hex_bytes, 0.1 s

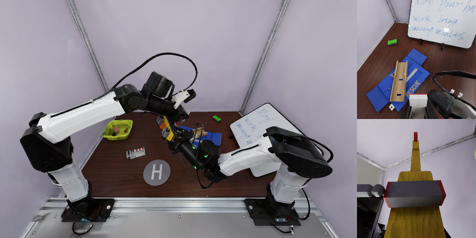R -39 369 381, -65 -26 71, -44 90 -6, 44. L 28 318 422, 71 59 38, 37 15 -92, 15. Camera 651, 0 63 78, 100 1 0

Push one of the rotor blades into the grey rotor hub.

800800800800800800FFF7FB7FC807800800800FFF
